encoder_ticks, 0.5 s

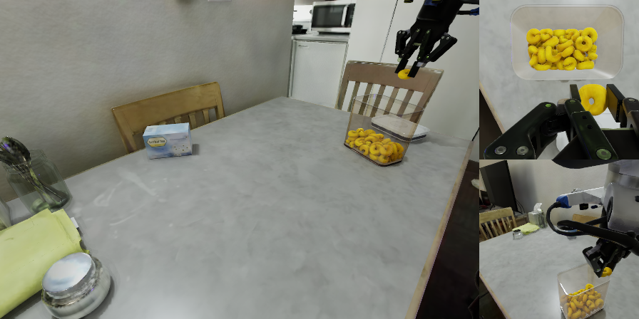R joints -23 17 -17 -109 22 122 59, 510 -344 225, 14 19 -97, 91 -40 6, 33. Camera 371 419 365, 60 -59 -53, -71 -70 -3
1783,2243,1858,813,2300,3441,2723,33

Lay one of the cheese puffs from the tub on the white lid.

1738,2382,1819,871,2250,3535,2686,33
